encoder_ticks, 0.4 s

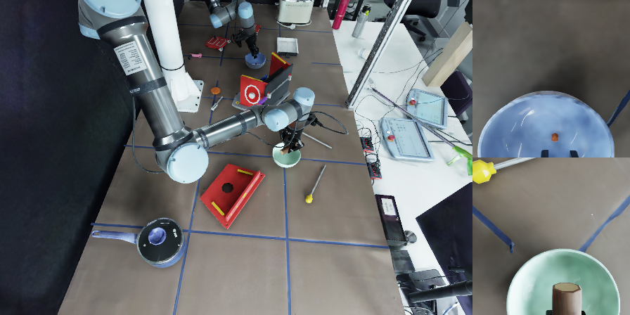R joints 57 -65 86 -83 126 1, 600 -416 100, -1 -1 -100, 66 -75 0, 26. L joints -31 -102 -111 -97 -97 -276, 423 332 73, 23 13 -97, -48 88 1, 22. Camera 404 -1125 1024, -3 57 -82, 100 7 1
2699,1305,3024,1104,3478,2054,26,1691,891,785,942,948,-1091,22

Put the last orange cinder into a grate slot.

2699,1305,3024,1104,3478,2054,0,1698,882,846,889,953,-1096,22
